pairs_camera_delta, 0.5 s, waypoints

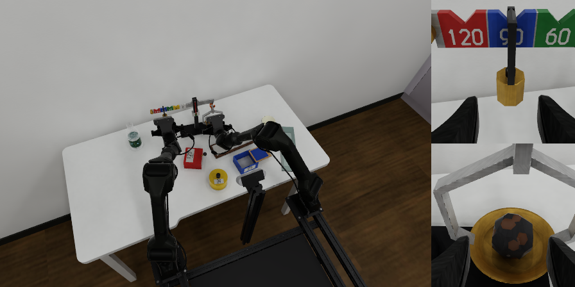R -10 -100 1437, -22 -43 87, 97 -20 15, 50. L -232 -104 1331, -25 -61 75, 96 -21 15, 39. Camera 1181, 0 -58 -81

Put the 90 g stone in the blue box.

R: position x=-8 y=-16 z=+39 rotation rx=-0.5 ry=+0.1 rz=+0.0 | L: position x=+0 y=+0 z=+0 rotation rx=-0.1 ry=+0.1 rz=+0.0 grip=+1
